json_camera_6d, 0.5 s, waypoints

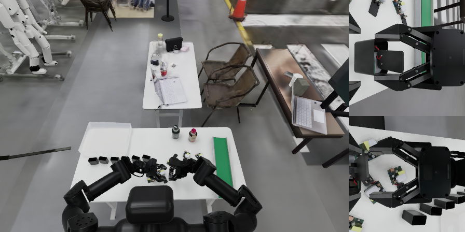R -20 370 1195, -64 44 63, 8 -78 62, 55. L -60 379 1211, 85 37 38, -7 78 -62, 69. Camera 1307, 3 -62 -78
{"right": {"position": [-0.020, 0.370, 1.195], "rotation": [-0.765, -0.443, -0.468, 0.075, -0.783, 0.618], "gripper": 0.055}, "left": {"position": [-0.060, 0.379, 1.211], "rotation": [0.528, -0.497, -0.688, -0.065, 0.785, -0.617], "gripper": 0.069}}

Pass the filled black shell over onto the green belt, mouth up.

{"right": {"position": [0.045, 0.345, 1.214], "rotation": [-0.734, -0.570, -0.369, 0.282, -0.750, 0.598], "gripper": 0.015}, "left": {"position": [-0.096, 0.365, 1.221], "rotation": [0.533, -0.585, -0.611, 0.154, 0.777, -0.610], "gripper": 0.070}}
